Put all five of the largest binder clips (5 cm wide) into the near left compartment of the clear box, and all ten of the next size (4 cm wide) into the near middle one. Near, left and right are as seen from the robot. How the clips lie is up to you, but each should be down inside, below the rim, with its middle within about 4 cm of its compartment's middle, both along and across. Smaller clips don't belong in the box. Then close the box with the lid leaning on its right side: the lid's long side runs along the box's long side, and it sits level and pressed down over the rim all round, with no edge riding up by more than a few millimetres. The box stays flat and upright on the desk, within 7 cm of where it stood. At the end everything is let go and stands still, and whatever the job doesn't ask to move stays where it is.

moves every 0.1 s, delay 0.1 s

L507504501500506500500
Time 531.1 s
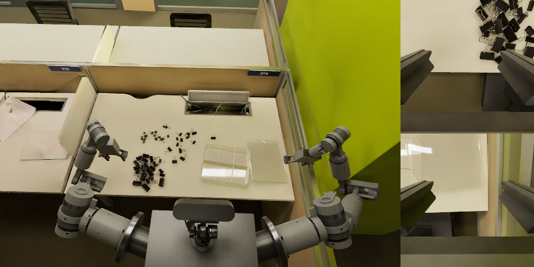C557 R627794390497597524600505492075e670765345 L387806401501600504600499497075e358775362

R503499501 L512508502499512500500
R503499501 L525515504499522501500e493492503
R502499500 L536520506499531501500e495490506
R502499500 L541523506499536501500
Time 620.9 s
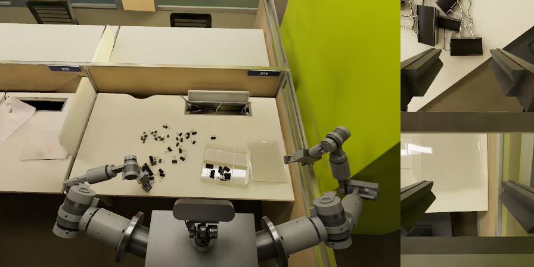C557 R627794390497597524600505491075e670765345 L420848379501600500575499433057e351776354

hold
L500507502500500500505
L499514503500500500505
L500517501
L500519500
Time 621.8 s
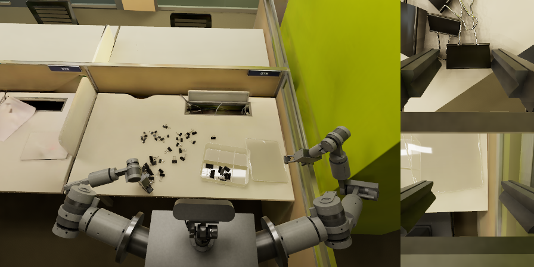C557 R627794390497597524600505491075e670765345 L420859379500600500574499433054e352779350

L500500500500500500484
L500500500500500500490
L500500500500500500490
L500500500500500500490
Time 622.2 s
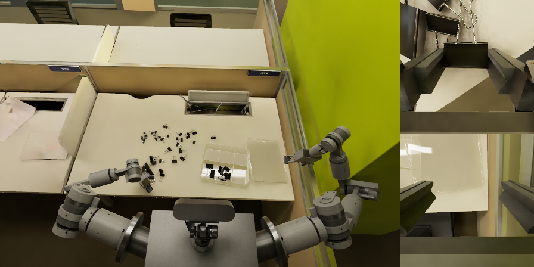C557 R627794390497597524600505491075e670765345 L420858380501600500575500433048e351779349

L495497494
L491494489
L487495484
L484496481
L487490486
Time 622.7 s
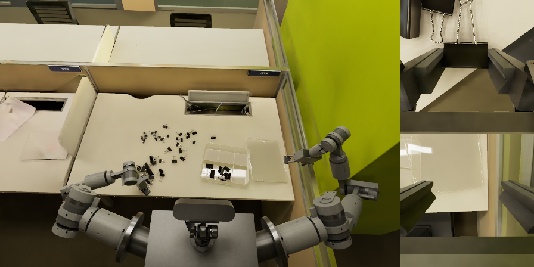C557 R627794390497597524600505491075e670765345 L415856374501600500574499433048e347778346

L492484492e496501492
L497473496e502502499
L499463498
L500470500
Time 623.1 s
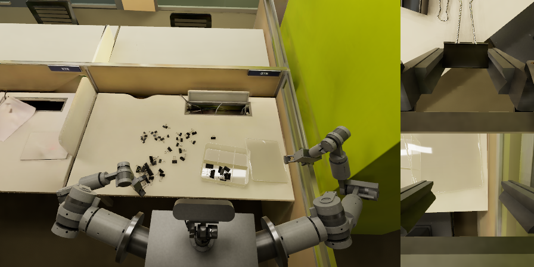C557 R627794390497597524600505491075e670765345 L413845371500600500574500433048e347780343

L500481501
L501491500
L502499498
hold
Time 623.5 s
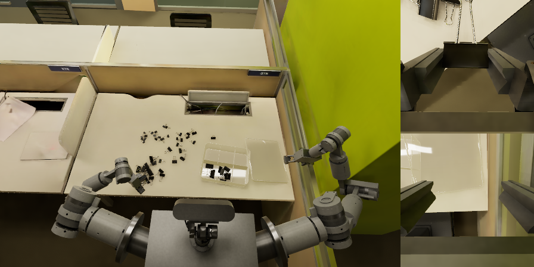C557 R627794390497597524600505491075e670765345 L413840372501600500574500433048e354786341

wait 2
L510498502500498500490
L521497504501497500490
L539494509501494499490
L554491513501491499490
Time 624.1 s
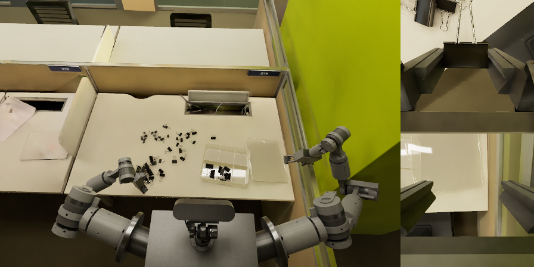C557 R627794390497597524600505491075e670765345 L421839373501600500579500438048e364788345

L562490515502492499490e567511521
L564490516503491499490e568506517
L565491515502490499490
L566492514502491498490
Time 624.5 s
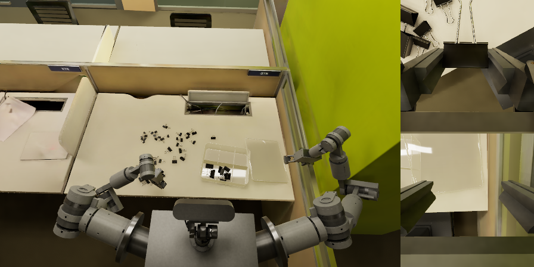C557 R627794390497597524600505491075e670765345 L448835379502600503587500451048e390790352

L566494514502491498490
L564496515503491498490
L565498515504492498490
L565500514503492498490
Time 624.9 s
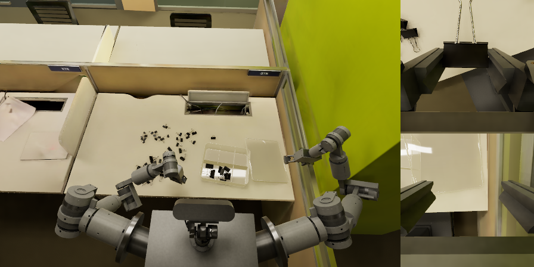C557 R627794390497597524600505491075e670765345 L476834384503600508593500463048e413785356

L565500514503491498490e541476514
L565500514503491497490e539471516
L558499514503493498490
L551499513503494499490
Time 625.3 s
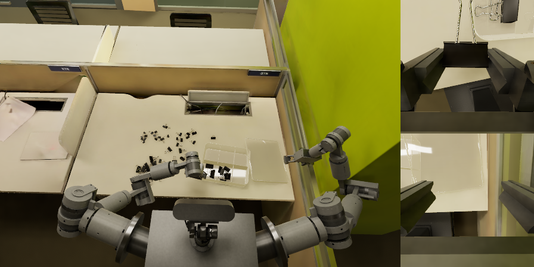C557 R627794390497597524600505491075e670765345 L503834389505599512597498476048e430775360

L537499508502496499490e523477509
L523499504502497499490e510480513
L511498503
L503499502
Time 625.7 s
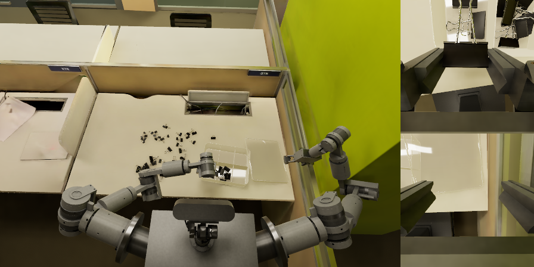C557 R627794390497597524600505491075e670765345 L514834391506599516598497481048e439768362

hold
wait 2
L500501506493503502507
L500502513487506504500
L501509513489504503500
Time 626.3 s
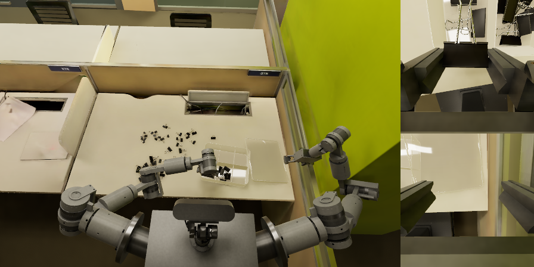C557 R627794390497597524600505491075e670765345 L513835394502600506597500476048e442763364

L502515511493502502500e511475511
L502524505497501501500e505487506
L500530502
L500526497
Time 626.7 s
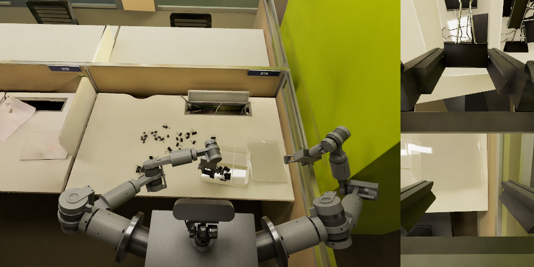C557 R627794390497597524600505491075e670765345 L514845397500600500597500474048e446756367

L501520494
L501510496500500500514
L500503499500500500508e497494507
L500500500500500500505e497493508
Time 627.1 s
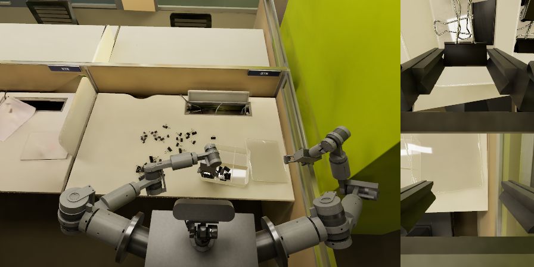C557 R627794390497597524600505491075e670765345 L515850394500600500597500474056e446758365

hold
hold
hold
hold
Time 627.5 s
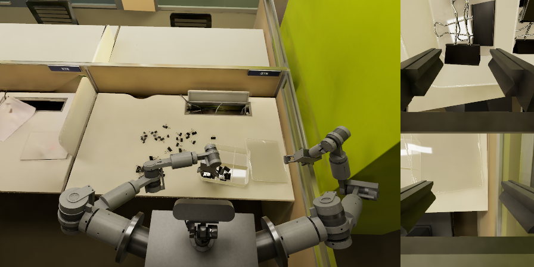C557 R627794390497597524600505491075e670765345 L515850395500600500597500474056e446756367

hold
L500491501
L500481502
L498471502
L495465502
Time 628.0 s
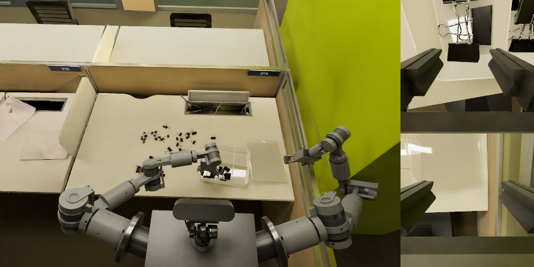C557 R627794390497597524600505491075e670765345 L514843395500600500597500474056e443755370

L482476501500496500500e474493521
L469488500500492500500e462501521
L453497499500489500500
L443502498500486500500
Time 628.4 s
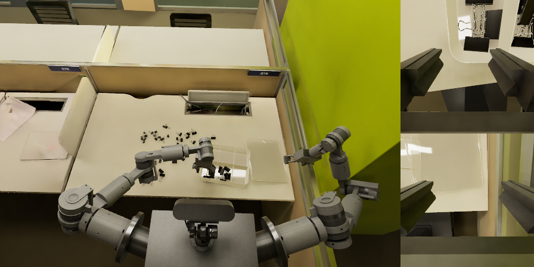C557 R627794390497597524600505491075e670765345 L502835395501600500599499485056e429755377

L438504497500485500500
L436504498500485500500
L436504498500485501500
L437503498500484501500
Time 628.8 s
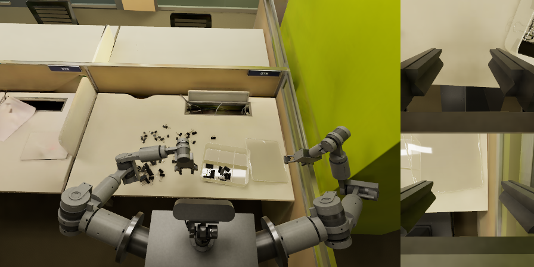C557 R627794390497597524600505491075e670765345 L476837395501600500600499509056e404764378

L437503498500484500500
L436504498500485500500
L436504497500485500504
L437504497500484500500e449512476
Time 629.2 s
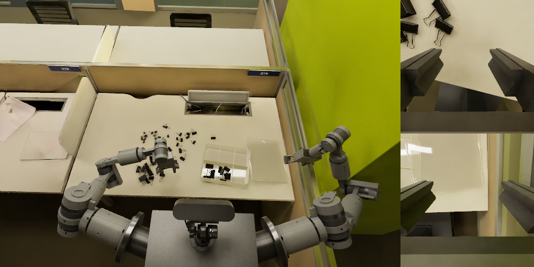C557 R627794390497597524600505491075e670765345 L449838395501600500595499532056e380770373

L438504496500484501505e452511473
L437504495499484501500
L443504497500486500500
L451505497500488500500
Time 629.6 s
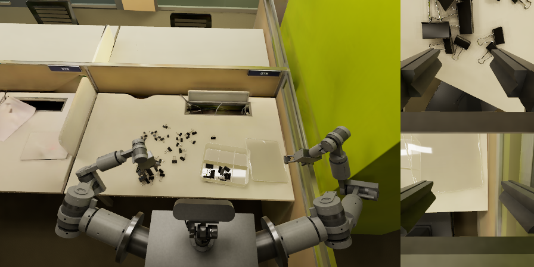C557 R627794390497597524600505491075e670765345 L423839396501600501584499554060e361773364

L467514498499493501500
L481523498500496501500e489508481
L492522498e497510485
L498519498
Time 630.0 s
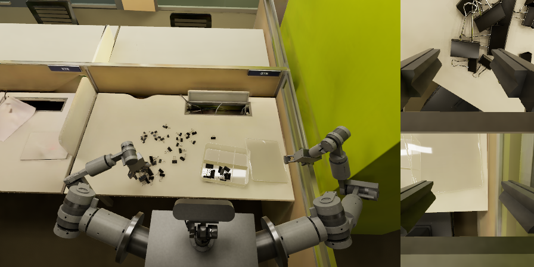C557 R627794390497597524600505491075e670765345 L413847395500600500580500560060e352774357

L500510499
L500503499
hold
hold
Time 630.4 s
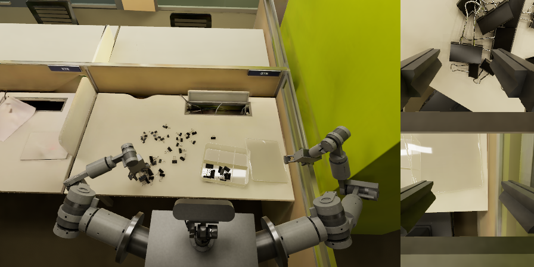C557 R627794390497597524600505491075e670765345 L413849396500600501579499561060e352775356

hold
L502501498499506499500
L503503496499511499500
L502507497500508500500
L501509498500505500500
L501512498
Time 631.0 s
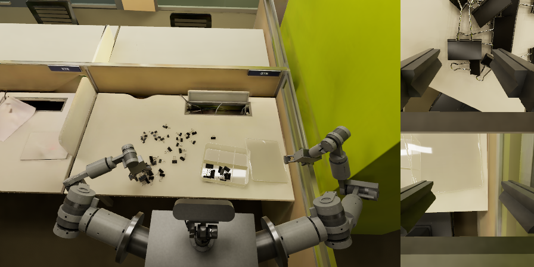C557 R627794390497597524600505491075e670765345 L415851394501600500587499550060e351775355

L501514499
L500513500
L500512500
L500506499500500500478
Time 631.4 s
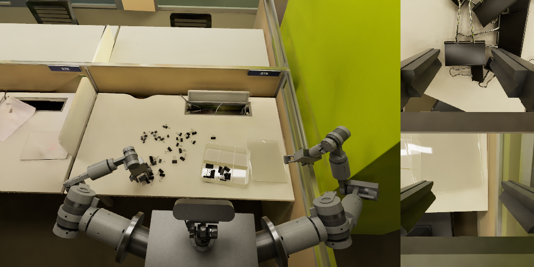C557 R627794390497597524600505491075e670765345 L415857394501600500587499550060e351776354

L500501499500500500478
L501500500500500500484
L499501499499500501490
L499501499500500500490
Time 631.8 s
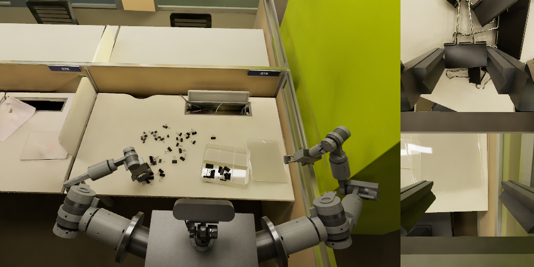C557 R627794390497597524600505491075e670765345 L415857395502600501587498549048e352776354

L499501500500500500490
L500493498
L502485496
L506487490
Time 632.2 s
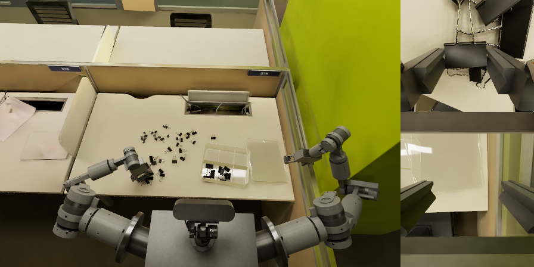C557 R627794390497597524600505491075e670765345 L415855393500600500587500549048e352776354

L510490485
L506481490
L502471496
L501473499
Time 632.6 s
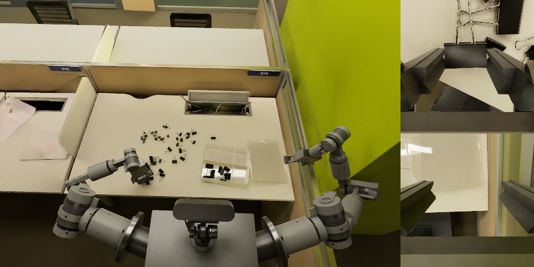C557 R627794390497597524600505491075e670765345 L417846389500600500587500549048e353776355

L500479500e505500504
L500489500e504503500
L501498499
hold
